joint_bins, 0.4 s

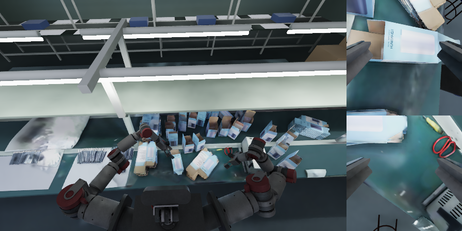R joints 136 -29 -88 -123 84 130 11, 317 -449 156, 30 4 -95, 66 -73 18, 83. L joints 12 97 -41 -45 -80 82 16, 392 -21 146, -20 -54 -82, -93 -16 33, 82. Camera -96 -27 1210, 65 -1 -76, -3 -100 -1

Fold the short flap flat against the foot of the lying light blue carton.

128 56 114 136 109 97 89 255 128 128 128 127 128 128 128 254
